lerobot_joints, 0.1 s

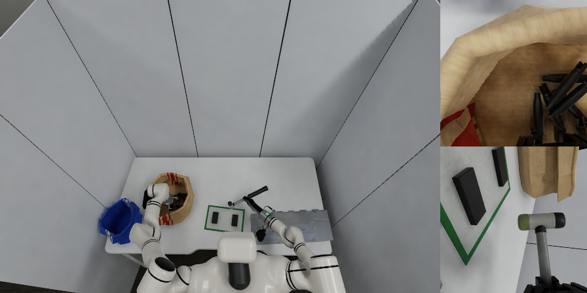R joints 8 119 -117 -50 -30 -26 -54, 425 -69 103, 74 58 -35, 22 29 93, 13. L joints -42 -100 87 40 140 70 -265, 419 317 56, 13 -8 -99, 99 -5 14, 26. Camera -104 41 1459, 54 1 -84, -2 -100 -3
{"right_j1.pos": 8.4, "right_j2.pos": 118.6, "right_j3.pos": -117.3, "right_j4.pos": -50.2, "right_j5.pos": -30.3, "right_j6.pos": -25.7, "right_j7.pos": -54.4, "right_grip.pos": 21, "left_j1.pos": -41.8, "left_j2.pos": -100.4, "left_j3.pos": 86.7, "left_j4.pos": 40.3, "left_j5.pos": 140.0, "left_j6.pos": 69.7, "left_j7.pos": -265.3, "left_grip.pos": 42}

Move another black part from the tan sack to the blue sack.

{"right_j1.pos": 8.4, "right_j2.pos": 118.6, "right_j3.pos": -117.3, "right_j4.pos": -50.2, "right_j5.pos": -30.3, "right_j6.pos": -25.7, "right_j7.pos": -54.4, "right_grip.pos": 0, "left_j1.pos": -44.5, "left_j2.pos": -102.1, "left_j3.pos": 86.2, "left_j4.pos": 30.3, "left_j5.pos": 139.3, "left_j6.pos": 63.0, "left_j7.pos": -261.1, "left_grip.pos": 42}
